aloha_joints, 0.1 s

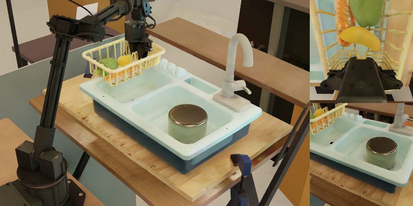R joints 24 28 -28 0 89 -159, 383 164 140, 1 0 -100, -3 100 0, 21. Camera -275 -656 665, 55 63 -54, 76 -65 1
[0.411, 0.488, -0.481, -0.008, 1.550, -2.774, 0.38]

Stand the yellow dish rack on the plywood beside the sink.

[0.486, 0.529, -0.523, -0.010, 1.575, -2.713, 0.00]
